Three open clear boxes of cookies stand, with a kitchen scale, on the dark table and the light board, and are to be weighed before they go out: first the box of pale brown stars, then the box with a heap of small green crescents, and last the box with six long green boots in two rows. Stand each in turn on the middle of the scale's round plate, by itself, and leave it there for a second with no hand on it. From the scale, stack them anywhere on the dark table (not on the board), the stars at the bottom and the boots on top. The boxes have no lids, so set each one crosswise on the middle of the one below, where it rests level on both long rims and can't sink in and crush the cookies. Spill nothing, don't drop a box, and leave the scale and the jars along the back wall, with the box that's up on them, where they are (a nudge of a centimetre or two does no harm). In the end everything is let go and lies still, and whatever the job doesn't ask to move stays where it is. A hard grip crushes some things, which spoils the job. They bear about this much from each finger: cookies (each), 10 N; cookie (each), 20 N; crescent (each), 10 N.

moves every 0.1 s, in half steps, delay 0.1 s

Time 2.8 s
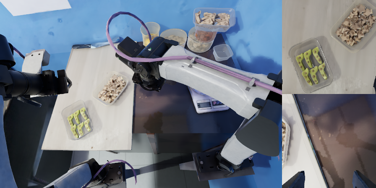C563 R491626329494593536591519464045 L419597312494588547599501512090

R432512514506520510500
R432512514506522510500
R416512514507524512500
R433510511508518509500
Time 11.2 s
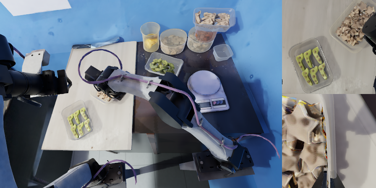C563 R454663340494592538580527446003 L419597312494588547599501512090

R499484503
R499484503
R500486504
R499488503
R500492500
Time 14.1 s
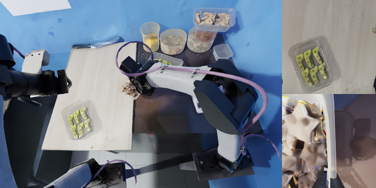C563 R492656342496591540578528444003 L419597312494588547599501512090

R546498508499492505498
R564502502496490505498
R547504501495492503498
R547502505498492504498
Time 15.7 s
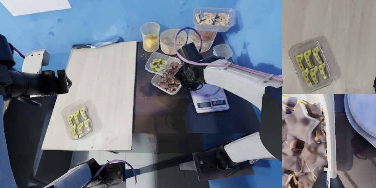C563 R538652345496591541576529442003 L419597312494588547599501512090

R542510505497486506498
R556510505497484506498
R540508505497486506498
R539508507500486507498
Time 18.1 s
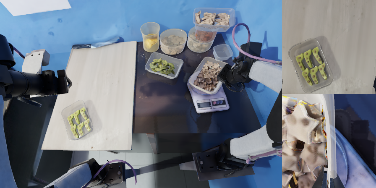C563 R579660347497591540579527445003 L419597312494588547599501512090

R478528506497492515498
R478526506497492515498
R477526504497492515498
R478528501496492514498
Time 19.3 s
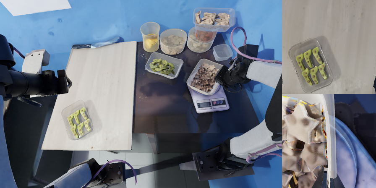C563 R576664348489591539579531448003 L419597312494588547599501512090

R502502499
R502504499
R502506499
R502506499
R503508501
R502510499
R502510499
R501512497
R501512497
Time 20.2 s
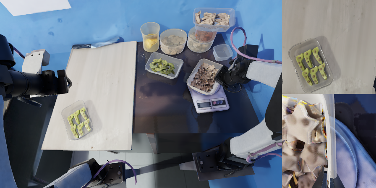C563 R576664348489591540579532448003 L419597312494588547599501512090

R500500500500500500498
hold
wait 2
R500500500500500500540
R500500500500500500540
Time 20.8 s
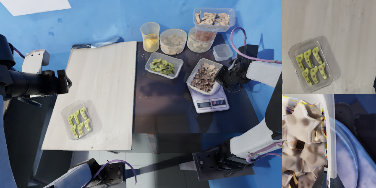C563 R576664349489591540579533448015 L419597312494588547599501512090

R502498499499500498529
R504500495
R507490492
R510482490
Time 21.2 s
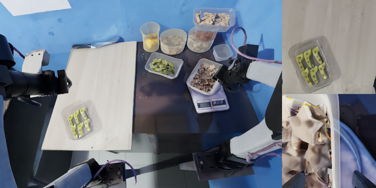C563 R576664349488590541579533449044 L419597312494588547599501512090

R515464487
R519444489
R521426488
R519420485
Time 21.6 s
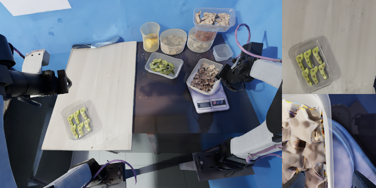C563 R579658349490591541579533448044 L419597312494588547599501512090

R510446481
R501474478494498501500
R492496479492498502500
R494500482494498501500
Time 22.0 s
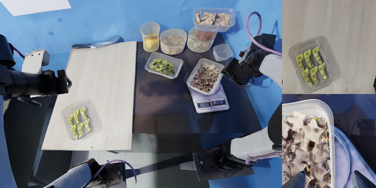C563 R581651348490590541579533448044 L419597312494588547599501512090

R496496489
R498496492
R499494494
R498494497
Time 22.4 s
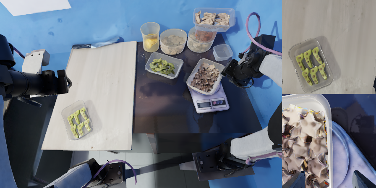C563 R580652346489591539579532448044 L419597312494588547599501512090

R500494500
R501496502
hold
hold
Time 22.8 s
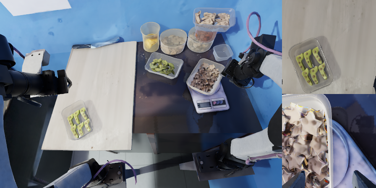C563 R580651346489591540579532448044 L419597312494588547599501512090

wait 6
R498510504
R494522506
R489538509
R487552505
R484564500494502501500
R485564497491502501500
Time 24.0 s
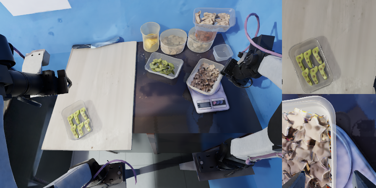C563 R579654348489590542580533450044 L419597312494588547599501512090

R490554499493504500500
R492544498495504499500
R493544495494504501500
R492546493494504501500
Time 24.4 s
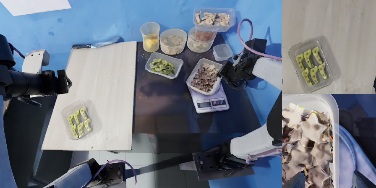C563 R578657349489590542580533450044 L419597312494588547599501512090

R492548493492504502500
R491548492491504501500
R492542491493504500500
R493536488493504500500
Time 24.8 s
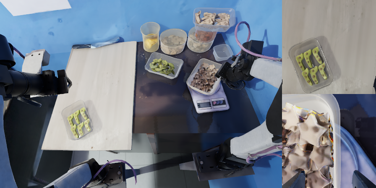C563 R577660350489590542580533450044 L419597312494588547599501512090

R495534487491504501500
R497530488491504501500
R495530487492504502500
R495530487492504502500
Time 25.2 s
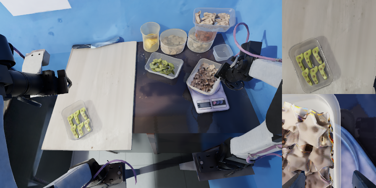C563 R577660350490590542580533449044 L419597312494588547599501512090

R495526487494502501500
R497518490
R501506497
hold
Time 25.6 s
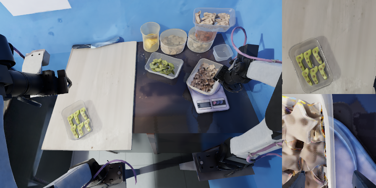C563 R577664348489591539579532448044 L419597312494588547599501512090

hold
hold
hold
R500500500500500500460
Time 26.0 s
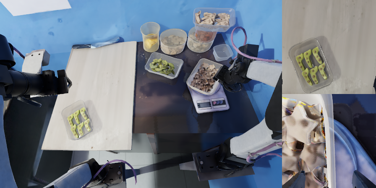C563 R577664349489591540579532448044 L419597312494588547599501512090

R500500500500500500460
R500502500500500500476
hold
hold
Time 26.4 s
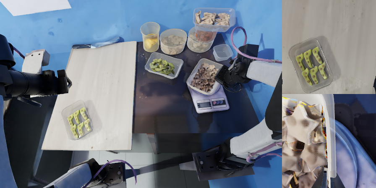C563 R577664349489591540579532448003 L419597312494588547599501512090

R500502500
R500500500
hold
R500488500
R500476500
R502456499
R500438500
R500440500
R500444504
R498448513509500499498
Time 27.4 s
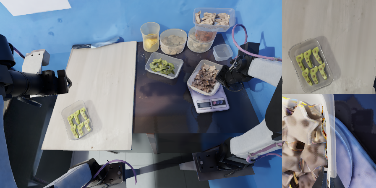C563 R577662346490593534579528446003 L419597312494588547599501512090

R499450519512500500498
R500452521513500499498
R500452521513498499498
R500456523513498499498
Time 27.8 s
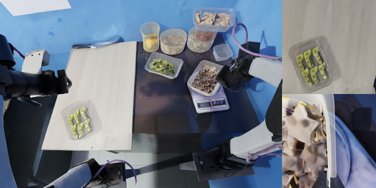C563 R577660346490594534579528445003 L419597312494588547599501512090

R500466521512498500498
R498484513507498500498
R495498503
R496504500
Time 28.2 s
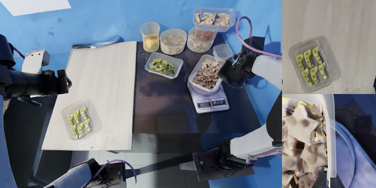C563 R578656348492592539579530447003 L419597312494588547599501512090

R496504500
R496504500
R496504500
R497504499
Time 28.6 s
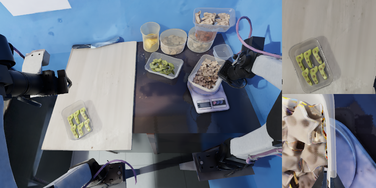C563 R577656348491592539579530447003 L419597312494588547599501512090

R500504500
hold
R500504500
R501504497
R501504497
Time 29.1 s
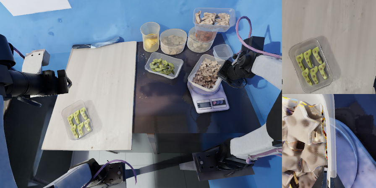C563 R577655349490591539579531448003 L419597312494588547599501512090

R501504497
R501506497
R500504496
R501504497
R501504497
hold
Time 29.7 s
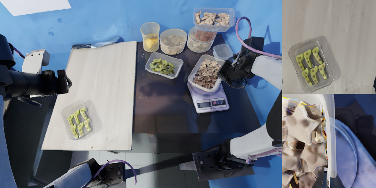C563 R577656348490591539579531448003 L419597312494588547599501512090

hold
R487502494
R474502487
R449500476498496501498
R432492470502494499498
R436484473503496498498
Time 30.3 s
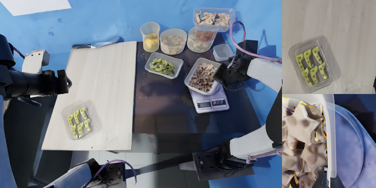C563 R569658345487592536581531451003 L419597312494588547599501512090

R436484473505496497498
R438488473503498498498
R436492470503498498498
R434492469503498498498
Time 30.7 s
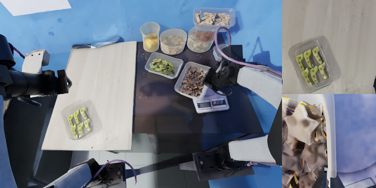C563 R557657339485592536585531457003 L419597312494588547599501512090

R434490469503500498498
R437490474503500498498
R437490474503502498498
R436492473502502496498
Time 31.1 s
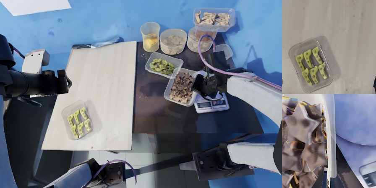C563 R544657333482592535588531463003 L419597312494588547599501512090

R437494472504502495498
R438502473505502497498
R441512474505502497498
R447518480505504497498
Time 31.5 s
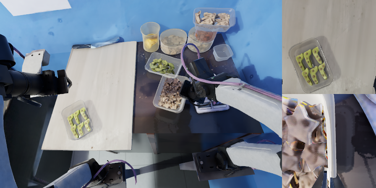C563 R531658326480592533590531469003 L419597312494588547599501512090

R461528493506506499498
R480538505506508499498
R494546510507508496498
R498540513507506496498
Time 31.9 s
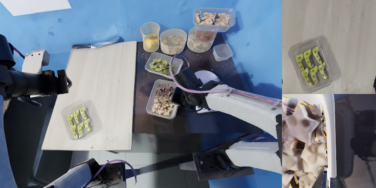C563 R525664323479593532590531470003 L419597312494588547599501512090

R493528516508504498498
R492518518509504499498
R495516519508506498498
R499516514508506498498
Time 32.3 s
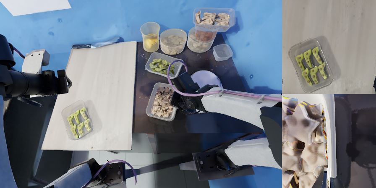C563 R524668323478592532591531471003 L419597312494588547599501512090

R503520512507506496498
R506520510507506496498
R505518513504506495498
R505512513504506495498
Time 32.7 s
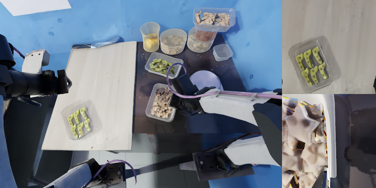C563 R523671323478592533591531471003 L419597312494588547599501512090

R505506513505506497498
R506504510504506495498
R508504509504506495498
R508504509504506495498
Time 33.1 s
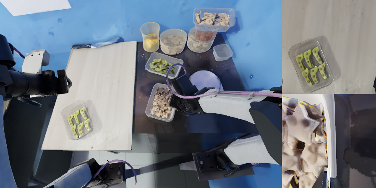C563 R523671323478592533590532472003 L419597312494588547599501512090

R508504509504506495498
R507504508502504496498
R505504504
R505504501
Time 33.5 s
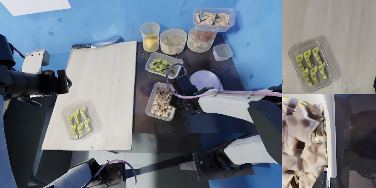C563 R523671325479591535590532471003 L419597312494588547599501512090

R504502500
R503502498
R503502498
R503502498
R503502498
R503502498
R503502498
R503502498
R503502498
R503502498
R503502498
R502502496
R502502496
R502502496
R503502498
R502502496
R502502496499500498540
R502500496499500498540
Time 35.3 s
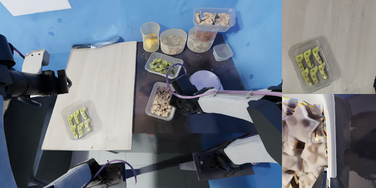C563 R524671325480591536590531470015 L419597312494588547599501512090

R501500497499500498529
R500498496
R502484496
R507472496
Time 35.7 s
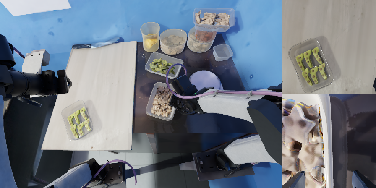C563 R525672324482592535591530470044 L419597312494588547599501512090

R519432501
R526394508503500505500
R535380544503502505500
R537388569501502506500
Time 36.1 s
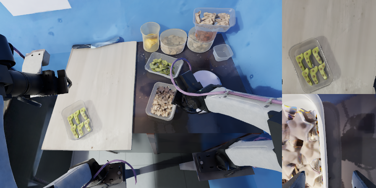C563 R529659327482591538589532467044 L419597312494588547599501512090

R535426572
R528458565492494502500
R518476559491492501500
R507484540495492503500
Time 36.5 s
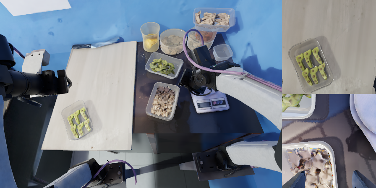C563 R536650340484591538587531462044 L419597312494588547599501512090

R503476549499492505500
R507470560501494506500
R512466581501496506500
R508472562503496505500
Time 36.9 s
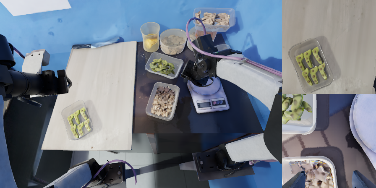C563 R539647350484591538587531461044 L419597312494588547599501512090

R505474553501494506500
R503478542499494505500
R503478549499494505500
R504478546501496506500
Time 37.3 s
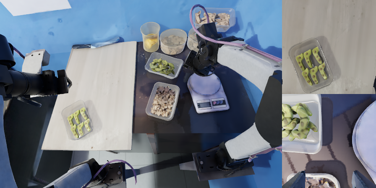C563 R542644358484591538586532460044 L419597312494588547599501512090

R499482535501496506500
R497484527500494504500
R496486525500494504500
R496486525500494504500
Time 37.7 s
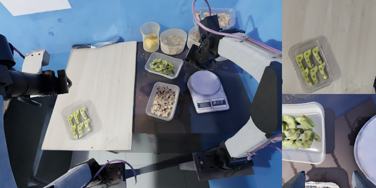C563 R543643363484591538586532460044 L419597312494588547599501512090

R497488523501494506500
R497488523503494505500
R497486523503494505500
R495488519503494505500
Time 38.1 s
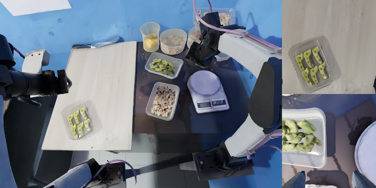C563 R544642365484591538586532460044 L419597312494588547599501512090

R493488516503496505500
R493490511500496504500
R492492509500496504500
R492490509503496505500
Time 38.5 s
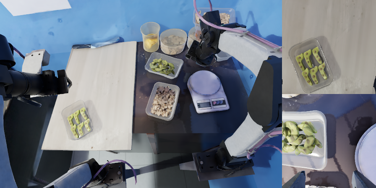C563 R544642366484591538586532460044 L419597312494588547599501512090

R492492509503496505500
R493492508503496505500
R496492509
R497496506
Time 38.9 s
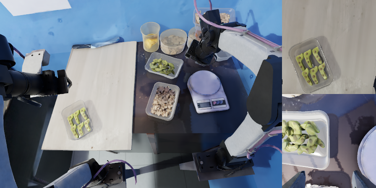C563 R543641367481591538586534461044 L419597312494588547599501512090

hold
hold
hold
hold
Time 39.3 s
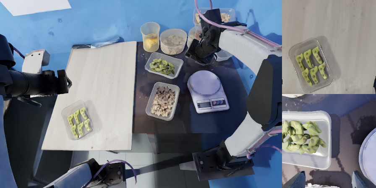C563 R543641367481590538586535462044 L419597312494588547599501512090

hold
R497510506
R493524508
R488550516
R484574521
R486576515
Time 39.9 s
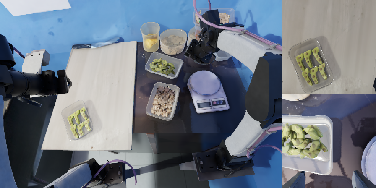C563 R543645370480590540586535462044 L419597312494588547599501512090

R480584514
R477580516
R478574517
R479572512
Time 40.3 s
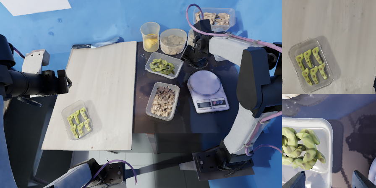C563 R539657374480590538586535463044 L419597312494588547599501512090

R483564507
R486554504499506498500
R489546502499506498500
R492542498499506498500
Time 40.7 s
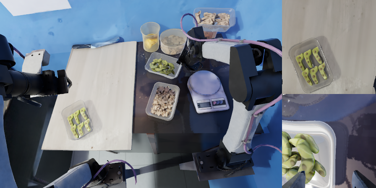C563 R536665376479590539586536463044 L419597312494588547599501512090

R495538496498506497500
R495536491496506498500
R497534490496504498500
R496534489496504498500
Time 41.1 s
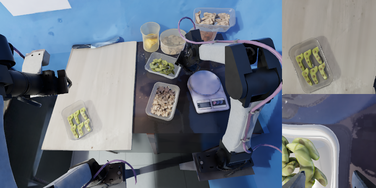C563 R535668377479589540586536463044 L419597312494588547599501512090

R497534488496504498500
R496532486494504497500
R500528484494504497500
R500522484494504497500
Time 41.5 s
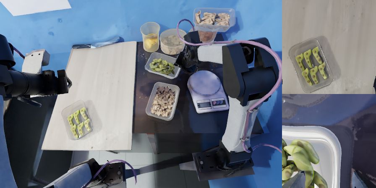C563 R535671377479589540586536463044 L419597312494588547599501512090

R501518486496504498500
R501516486496504498500
R501516486496504498500
R503516485495504496500
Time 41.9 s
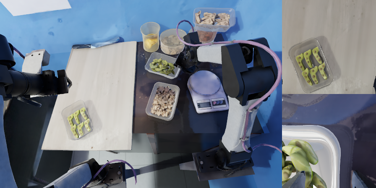C563 R534671377480590539586536463044 L419597312494588547599501512090

R503510489
R504506495
R503504498
hold
